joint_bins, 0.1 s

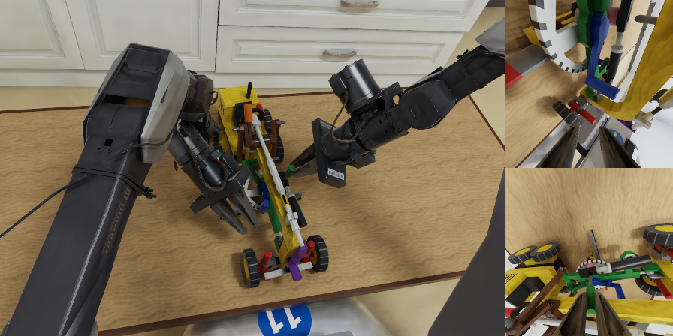R joints 37 115 -61 -8 8 128, 329 -37 427, 19 53 -83, -98 12 -14, 11. L joints -25 147 -114 73 -43 13, 253 63 391, -69 -53 -49, -8 -62 78, 26. Camera -39 181 992, 54 -20 -81, -19 -97 12

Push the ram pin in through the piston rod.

128 128 128 128 128 128 0 128 128 128 128 128 128 69
